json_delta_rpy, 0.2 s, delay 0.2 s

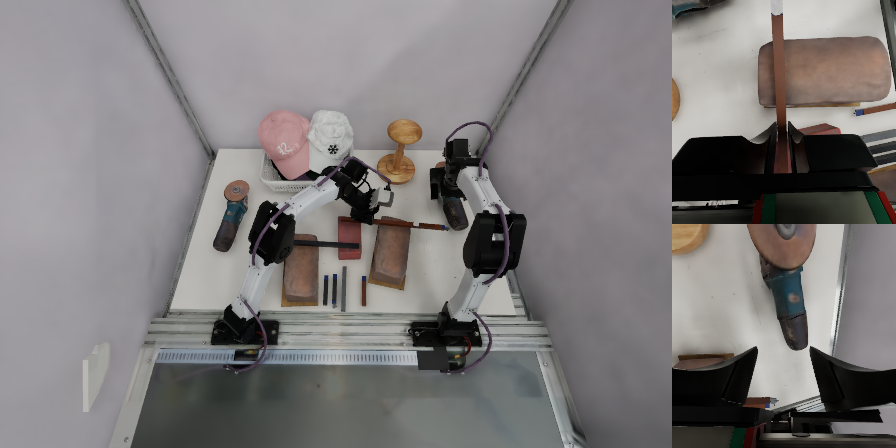R 424 -359 133, 43 -25 -87, -9 -97 24, 81. L 354 -90 98, -15 -71 -68, -98 19 2, 14. Camera -178 15 964, 51 2 -86, 1 -100 -1

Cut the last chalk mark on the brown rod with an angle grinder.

{"right": {"position": {"x": 5.5, "y": -2.7, "z": -3.3}, "rotation": {"roll": -1.0, "pitch": -0.3, "yaw": 2.2}, "grip": 1.00}, "left": {"grip": 0.00}}
